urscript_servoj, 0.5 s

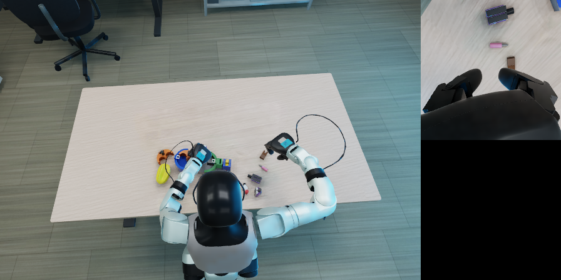R joints -41 -86 37 10 -15 -26 4, 301 -248 175, 0 0 -100, 70 72 0, 22, tips -11 67 126, -10 96 123, -47 42 56. L joints -42 21 -30 21 90 -3 -7, 366 81 46, 30 24 -93, 63 -77 0, 0, tips 8 77 122, 8 84 125, 46 40 54. Camera -112 27 1105, 47 -1 -88, -5 -100 -2
servoj([-0.7143, -1.5076, 0.6530, 0.1748, -0.2587, -0.4576, 0.0636]) # right
rq_move(196) # right
set_thumb([-0.011, 0.067, 0.126]) # right
set_index([-0.010, 0.096, 0.123]) # right
set_middle([-0.047, 0.042, 0.056]) # right
servoj([-0.7350, 0.3681, -0.5238, 0.3742, 1.5749, -0.0522, -0.1193]) # left
rq_move(255) # left
set_thumb([0.008, 0.077, 0.122]) # left
set_index([0.008, 0.084, 0.125]) # left
set_middle([0.046, 0.040, 0.054]) # left

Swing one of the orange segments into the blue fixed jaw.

rq_move(185) # right
set_thumb([-0.011, 0.068, 0.125]) # right
set_middle([-0.047, 0.042, 0.055]) # right
servoj([-0.8172, 0.3545, -0.5089, 0.5199, 1.5607, -0.0743, -0.0614]) # left
set_thumb([0.008, 0.078, 0.122]) # left
